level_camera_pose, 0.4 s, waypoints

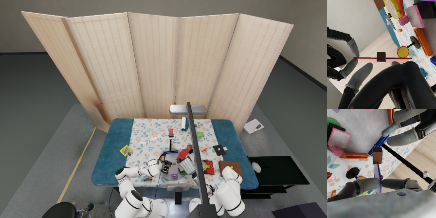R 140 1018 436, -21 63 75, -68 -64 35, 2, tips 3 98 105, -10 108 137, -15 84 77, -31 79 71, -50 84 67. L 72 1063 424, 90 12 43, -33 84 44, 31, tips 26 95 122, 49 121 140, 39 79 81, 55 75 68, 71 79 61. Camera 1216, -1 72 70, 100 1 0
R535754359479563575432436535002t500500500i500500500m500500500r500500500l500500500 L518766356590512543467584544031t500500500i500500500m500500500r500500500l500500500

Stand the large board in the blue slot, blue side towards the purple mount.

R534756366459575553457433561000 L493756364595507531476579557038i500499500
